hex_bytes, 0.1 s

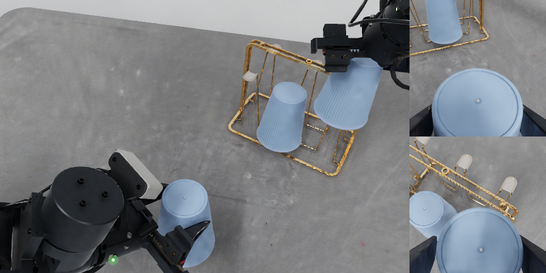R 218 372 455, 1 83 55, 100 0 -2, 63. L -26 454 272, 67 49 56, 64 0 -77, 64. Camera 622, 0 76 65, 100 0 0

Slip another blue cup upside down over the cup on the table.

80080080080080080084B7A980483D7FB8237ED84C
